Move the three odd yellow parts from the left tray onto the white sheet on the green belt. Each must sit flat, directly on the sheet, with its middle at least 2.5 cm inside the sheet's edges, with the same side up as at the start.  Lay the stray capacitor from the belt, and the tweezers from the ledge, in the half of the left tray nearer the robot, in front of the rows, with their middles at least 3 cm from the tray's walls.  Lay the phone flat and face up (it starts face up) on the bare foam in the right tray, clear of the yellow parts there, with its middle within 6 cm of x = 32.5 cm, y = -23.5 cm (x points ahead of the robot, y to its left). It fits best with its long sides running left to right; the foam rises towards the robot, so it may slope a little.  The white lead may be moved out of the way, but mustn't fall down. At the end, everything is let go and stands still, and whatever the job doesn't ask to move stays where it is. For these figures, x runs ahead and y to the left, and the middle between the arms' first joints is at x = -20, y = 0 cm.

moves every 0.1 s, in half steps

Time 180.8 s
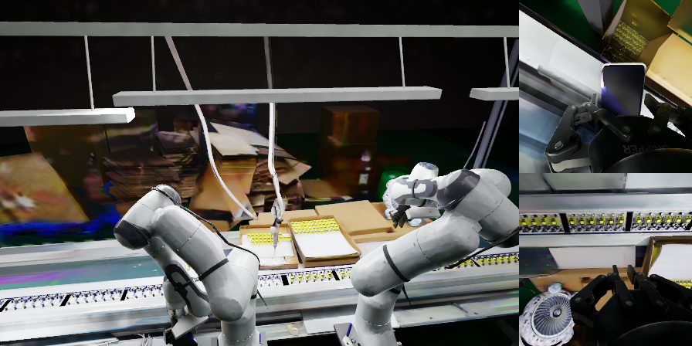C524 R660695533497597525400500490024e637596406 L422784455503600501421502439088e415622439

L490514500
L490514500
L489512502
L491510502
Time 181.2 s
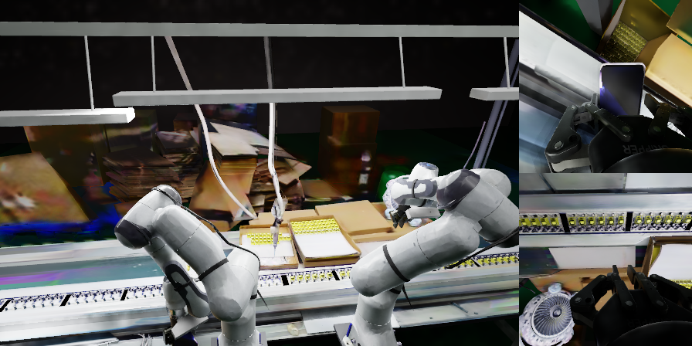C524 R660695533497597525400500490024e637596406 L421785455502600500421501439088e415622440

L493508503
L496504499
hold
L499498496
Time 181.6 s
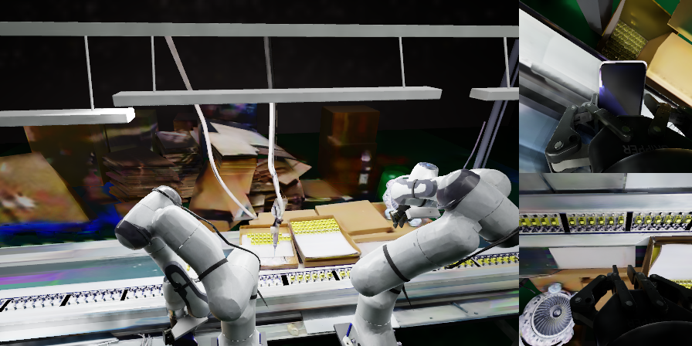C524 R660695533497597525400500490024e637596406 L421786456502600499421501439088e415624441

L498496498
hold
hold
hold
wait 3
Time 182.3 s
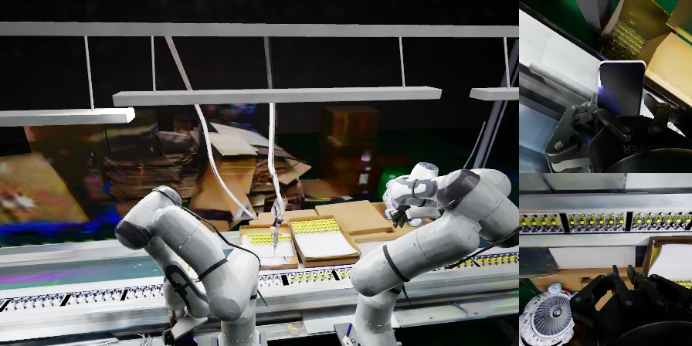C524 R660695533497597525400500490024e637596406 L420786455501600499421501439088e415624441

L502498498500500500460
L502498498500500500460
L502498498500500500460
L502498498500500500460
